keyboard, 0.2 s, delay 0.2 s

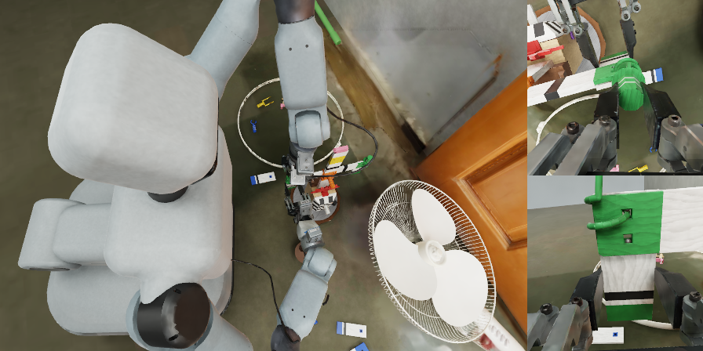R 101 1019 383, -25 14 96, 97 2 25, 42. L 93 925 379, -6 100 -1, -100 -6 1, 17. Camera 1290, 0 93 38, 100 0 0

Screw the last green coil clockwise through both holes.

R> x42 L> f1 k1 e16 x17
